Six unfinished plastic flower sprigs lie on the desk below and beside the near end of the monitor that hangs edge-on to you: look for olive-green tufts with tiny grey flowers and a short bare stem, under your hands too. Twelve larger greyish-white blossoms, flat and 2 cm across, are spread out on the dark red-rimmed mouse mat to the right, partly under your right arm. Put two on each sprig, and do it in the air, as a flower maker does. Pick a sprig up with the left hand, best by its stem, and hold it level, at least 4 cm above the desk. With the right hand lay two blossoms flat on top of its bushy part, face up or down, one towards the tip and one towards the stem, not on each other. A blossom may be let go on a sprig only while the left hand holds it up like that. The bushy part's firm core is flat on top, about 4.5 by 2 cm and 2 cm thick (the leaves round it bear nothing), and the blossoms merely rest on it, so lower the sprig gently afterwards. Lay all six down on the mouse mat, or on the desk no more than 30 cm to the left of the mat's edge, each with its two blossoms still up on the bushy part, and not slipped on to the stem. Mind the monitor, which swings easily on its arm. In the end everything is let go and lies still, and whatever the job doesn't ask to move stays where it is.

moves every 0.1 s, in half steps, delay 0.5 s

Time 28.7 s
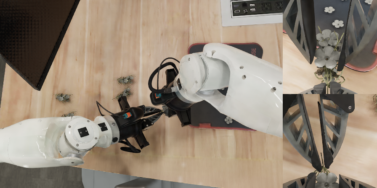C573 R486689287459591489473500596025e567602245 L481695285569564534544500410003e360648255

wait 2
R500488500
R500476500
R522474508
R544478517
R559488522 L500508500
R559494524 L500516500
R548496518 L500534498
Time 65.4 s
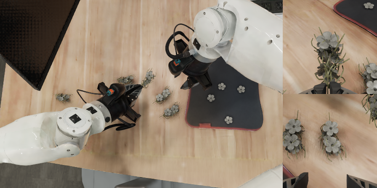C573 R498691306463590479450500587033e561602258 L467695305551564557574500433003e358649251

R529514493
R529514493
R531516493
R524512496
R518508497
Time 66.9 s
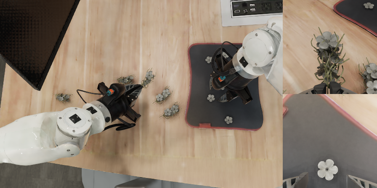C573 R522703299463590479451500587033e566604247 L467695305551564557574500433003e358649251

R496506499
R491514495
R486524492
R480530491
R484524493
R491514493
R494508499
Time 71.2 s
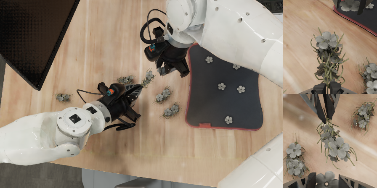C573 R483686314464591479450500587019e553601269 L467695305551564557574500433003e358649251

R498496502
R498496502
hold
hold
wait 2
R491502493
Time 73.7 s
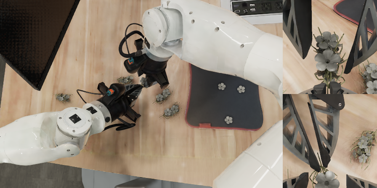C573 R470689308463591479451500587033e550603273 L467695305551564557574500433003e358649251

R500488500
R500476502
R519474515
R537478528
R551488538 L500508500
R552492540 L500516500
R542496531 L500536500
R528498522 L500544498
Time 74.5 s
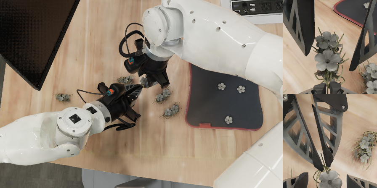C573 R471687308463591479450500587033e550602272 L467695305551564557574500433003e358649251

R516498511 L499536496
R507498507 L502528498
R503498504 L504526497
L502526498
L502522498
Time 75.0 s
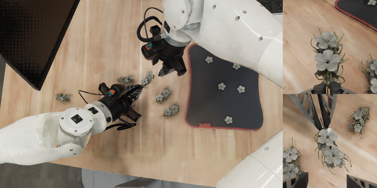C573 R482685315463590479450500587033e552601270 L466699305552564557574500433003e358649251

L502518498
L504514497
L504512497
L502512498
L501510496
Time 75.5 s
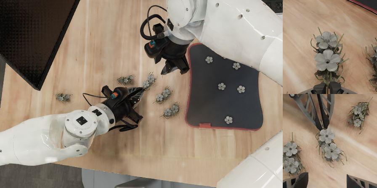C573 R483685316463591479451500587033e552601270 L466706305551564557574500433003e359650250

L502508498
L504508497
L504506497
L504504497
hold
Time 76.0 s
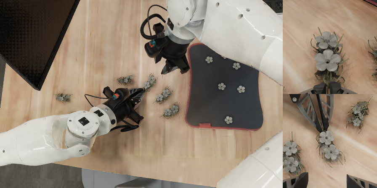C573 R483685316463591479451500587033e552601270 L466709305551564557574500433003e359651250

hold
hold
hold
hold
hold
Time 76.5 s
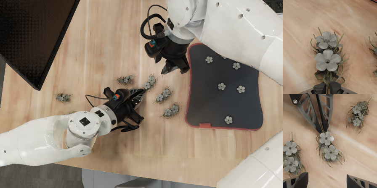C573 R483685316463591479451500587033e553601270 L466710305551564557574500433003e360651250

hold
R513504502 L500500498500500500521
R527508503500504500500 L500500498500500500521
R549516504500510500500 L500500500500500500515
R562520504500512500500
R568524504498514500500 L493490493
R566522507498512500500 L485482484
R568524506500512500500 L463484486500512500500
R568524506500514498500 L448486493500524500500
R568524504500514498500 L435488509502532502500
R566522505500512500500 L439490511502536502500
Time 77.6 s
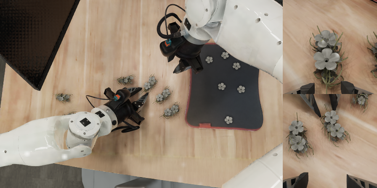C573 R494688317462591482456500590033e556602265 L467710305552564557574500433023e359650250

R568522504498512500500 L431494514502536502500
R568524506498514500500 L431494514500536502500
R566524507500514500500 L434496520503534504500
R568524504500514500500 L441494524502534502500
R568522504498514500500 L450496529500536502500
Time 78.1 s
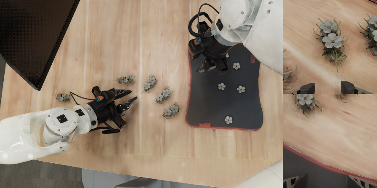C573 R510693319460591486466500594033e560603260 L457706302562564545559499420023e348640248

R562520505498512500500 L458496538502532502500
R541514503500508500500 L473498531502518502500
R533512500500506500500 L482500527502516502500
R531512501500506500500 L490498524500518500500
R531512501498508500500 L489496530502516502500
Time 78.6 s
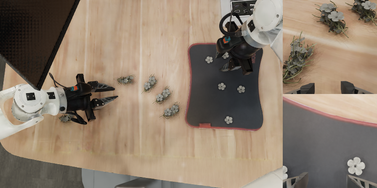C573 R527698321459591490476500597033e562605257 L443705304574564521528499404023e340627247

R523510502 L490498524502512502500
R518508501 L493498519500510500500
R514508500500504500500 L495498517500508500500
R512506498 L497498517502506500500
R510506498 L498498514502506500500
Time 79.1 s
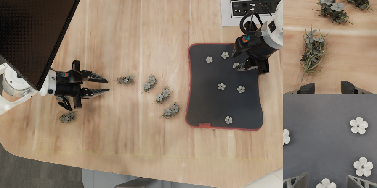C573 R538701322459591493482500598033e562606256 L438704310577564506509499400023e342626253

R510506500 L498498514500506500500
R510506500500504500500 L498498514500506500500
R508506499 L498498514500506500500
R506504499 L500498510
R502502498 L499498506
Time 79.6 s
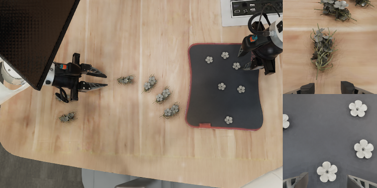C573 R542702323458591494485500599033e562607257 L436704313577564500500500400023e345626257

R500502498
hold
hold
hold
hold
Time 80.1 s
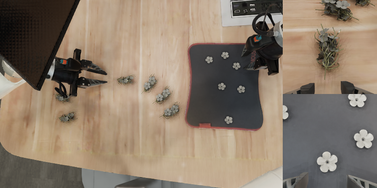C573 R545703323459591495486499599033e562608257 L436704316577564496496499400023e347627260

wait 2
R494508499 L508508501502502500500
R488516500 L516514501502506500500
R481526497 L530522499500510500500
R475530496 L534528498498510500500
R481524495 L526522499498506500500
R487516496 L514516500
R492510499 L510510498
R494508499 L512510498
R496504501498500500467 L506506499500500500477
